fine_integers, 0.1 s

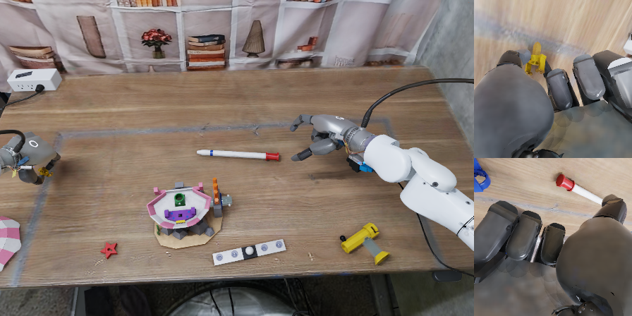R 573 -207 134, 8 49 -87, -99 16 0, 80, tips -58 -119 234, -59 -215 234, -14 -138 140, 5 -143 133, 21 -150 124. L 590 475 52, 11 41 -91, 97 -24 1, 16, tips -62 155 218, -62 181 219, -32 150 130, -10 154 129, 2 168 110. Camera 34 -9 875, 57 -4 -82, -7 -100 0
57336,-20688,13352,-17571,20565,4720,7976,-5812,-11925,23402,-5881,-21536,23415,-1410,-13793,13969,500,-14316,13296,2051,-14978,12358,58975,47510,5189,-22364,-17471,-5082,1581,-6190,15523,21781,-6238,18065,21861,-3217,14963,13012,-956,15377,12854,249,16777,11043

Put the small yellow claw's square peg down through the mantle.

57334,-20685,13352,-17567,20567,4723,8192,-5798,-11974,23410,-5863,-21491,23423,-1410,-13792,13971,503,-14311,13302,2051,-14978,12358,57526,44020,9254,-22713,-18139,-4430,755,-6190,15522,21781,-6237,18065,21861,-3221,14970,12999,-956,15377,12854,249,16777,11043
